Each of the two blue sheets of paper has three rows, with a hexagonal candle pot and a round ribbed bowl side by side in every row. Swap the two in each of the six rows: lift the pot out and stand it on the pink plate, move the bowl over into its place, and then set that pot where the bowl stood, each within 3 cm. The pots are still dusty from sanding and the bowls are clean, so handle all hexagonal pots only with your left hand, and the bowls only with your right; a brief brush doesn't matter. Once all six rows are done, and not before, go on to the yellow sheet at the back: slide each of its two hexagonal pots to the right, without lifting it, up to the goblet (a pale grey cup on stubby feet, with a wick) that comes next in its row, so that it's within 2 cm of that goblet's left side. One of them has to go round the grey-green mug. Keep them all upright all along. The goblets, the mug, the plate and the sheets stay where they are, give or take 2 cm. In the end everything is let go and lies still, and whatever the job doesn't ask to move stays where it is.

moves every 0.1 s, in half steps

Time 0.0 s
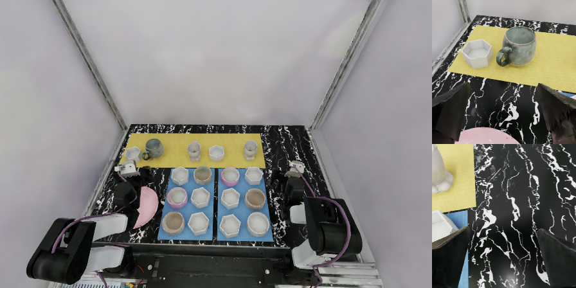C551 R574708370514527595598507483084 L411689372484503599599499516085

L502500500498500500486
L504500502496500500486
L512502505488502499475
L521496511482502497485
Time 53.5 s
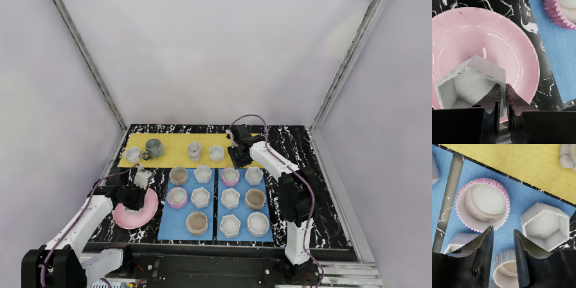C551 R522700379483589542593500538024 L417706339521588542590500455004

L517408483500506498497
L534446462494512500497
L577464437494530500497
L613462425498542500497
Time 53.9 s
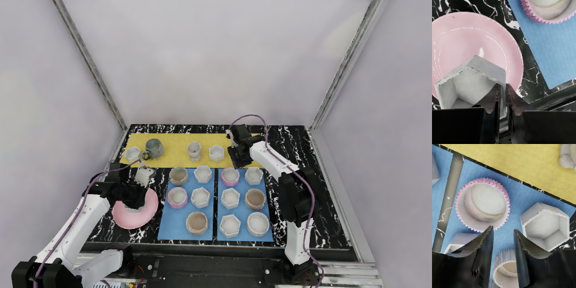C551 R522700379483589542593500538024 L424699334526589538584498446004

L634468416502548500497
L634478414502546500497
L627492420504540500497
L619502429504534498497
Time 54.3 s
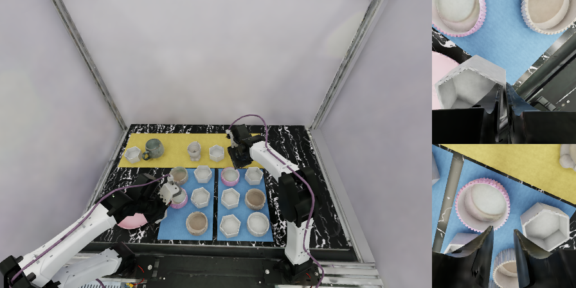C551 R522700379483589542593500538024 L445697321538589527562498422004

L588512454506520498497
L563522479506508498497
L532546503506496498497
L517566515508490500497
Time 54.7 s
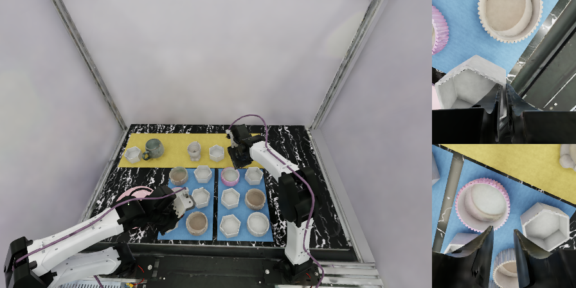C551 R522700379483589542593500538024 L456701312541589520550496413004

L511580518508490500497
L515580517508492500497
L521556521510494496497
L523536525510494494497
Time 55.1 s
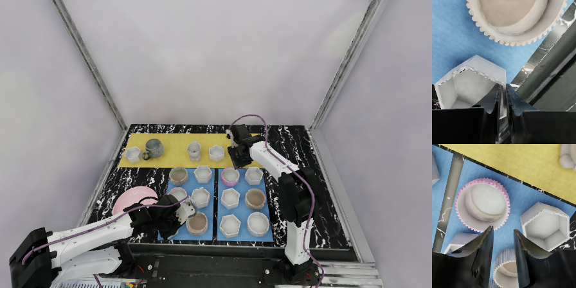C551 R522700379483589542593500537024 L454716311536592518552497414004

L525512525512494491497
L521500523512494491497
L515496517510494494497
L509496514508496498497
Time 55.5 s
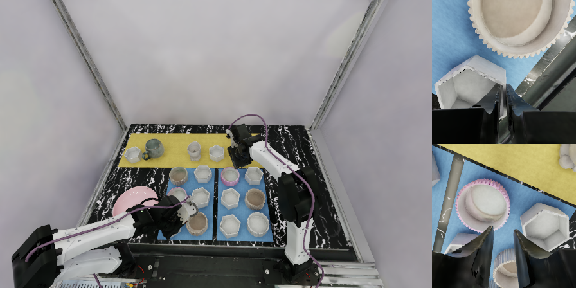C551 R522700379483589542593500537024 L456719313538590521552498415004

L507496512506496498497
L506496510506496498497
L506496508504496500497
L504496506
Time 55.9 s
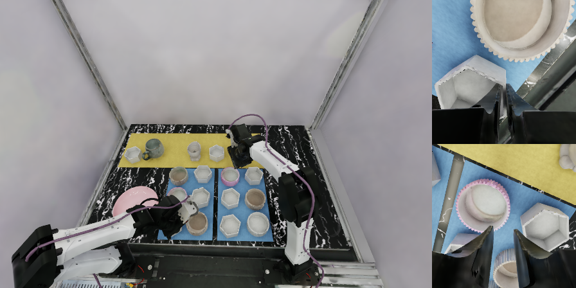C551 R522700379483589542593500537024 L457719314539589523553498415004

L502498504
L500496504
L502494504
L502494504
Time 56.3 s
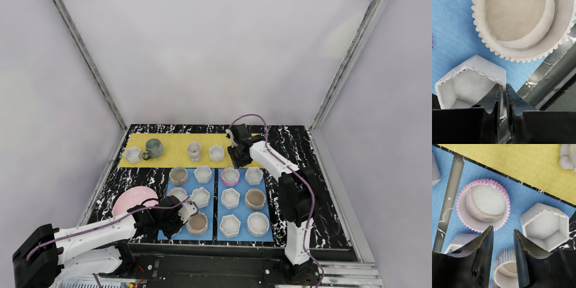C551 R522700379483589542593500537024 L457719314538589523554499416004

L502494502
L504494502
L502494502
L502494502
L504494502
L502494502
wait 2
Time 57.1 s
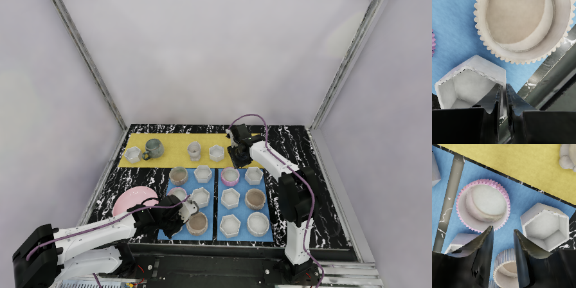C551 R522700379483589542593500537024 L457718314539589524554499416004

hold
hold
hold
hold
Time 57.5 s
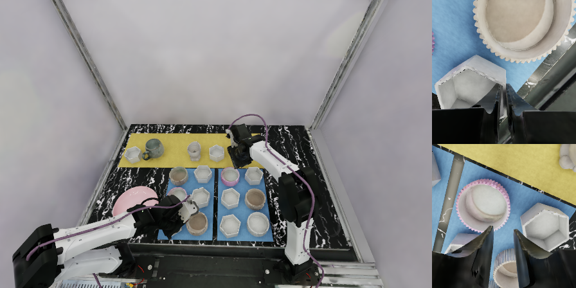C551 R522700379483589542593500537024 L457718314538589523554499416004

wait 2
L502504500
L502508500
L500508500500500498514
L500508502500500498509
L500508502500500498508
L500508498
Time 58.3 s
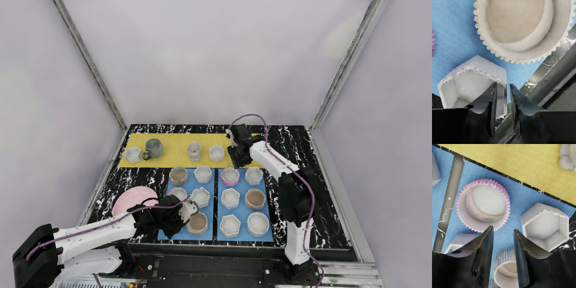C551 R522700379483589542593500537024 L457718314539589524554499416013

L500510498
L498510498
L498510496
L496506494498500502511
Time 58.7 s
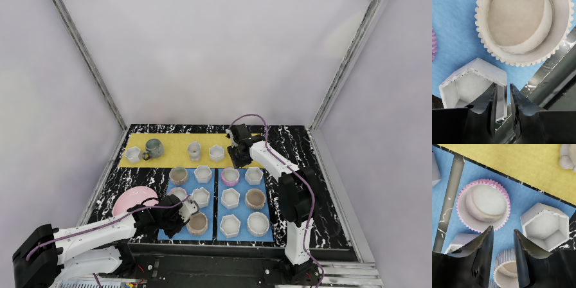C551 R522700379483589542593500537024 L458718315540588524554499416013

L494502494498500502511
L492470492498500502509
L492438492
L494408492
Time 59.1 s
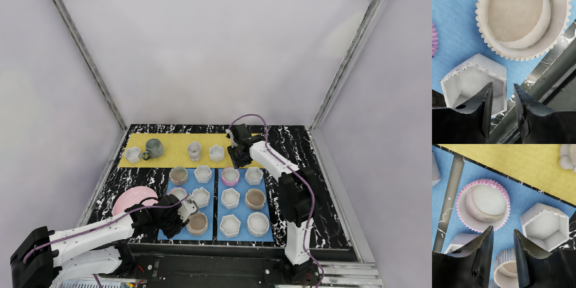C551 R522700379483589542593500537024 L458714314540588525554499416024

L500390496
L526414499498508502505
L548444500494514506505
L595470510494522506506
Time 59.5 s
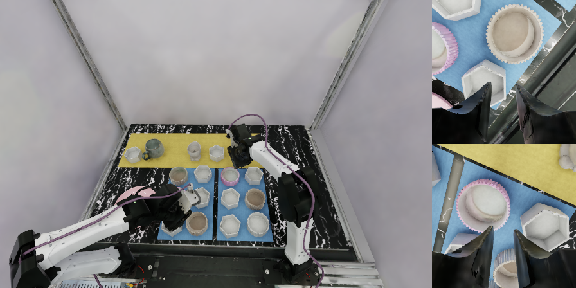C551 R522700379483589542593500537024 L462700317544586527552500415028

L635482518494530504500
L665486527496536498500
L684484536500538492500
L686490538500538490500
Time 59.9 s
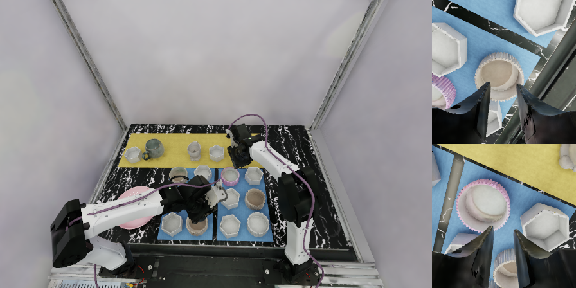C551 R522700379483589542593500537024 L487700322544588516538498407031

L684498534500538490500
L645514524498532494500
L611528513498526496500
L558538499498518500500
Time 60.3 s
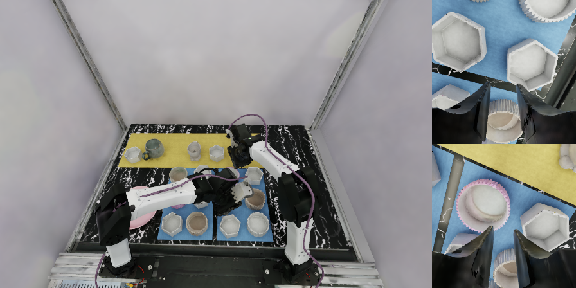C551 R522700379483589542593500537024 L508702327548587510526497403031

L532540495498512500500
L518526493498508500500
L514516491498506498500
L508514490498506500500
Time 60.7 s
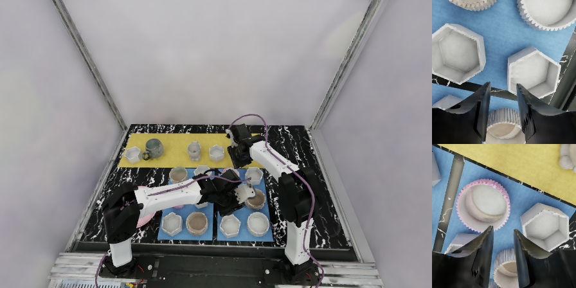C551 R522700379483589542593500537024 L511706328548587509523497403031

L505514488498506502500
L503514488496506502500
L501514488496504504500
L501514488496504504500
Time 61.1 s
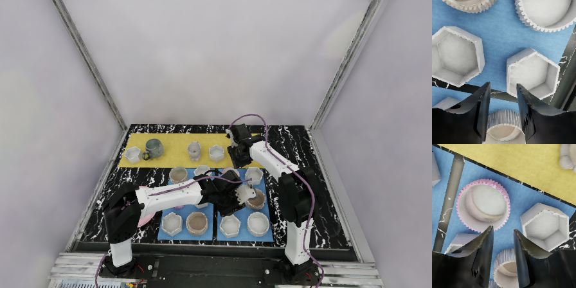C551 R522700379483589542593500537024 L511707327548587508521497402031

L500510492
L500504494
hold
hold
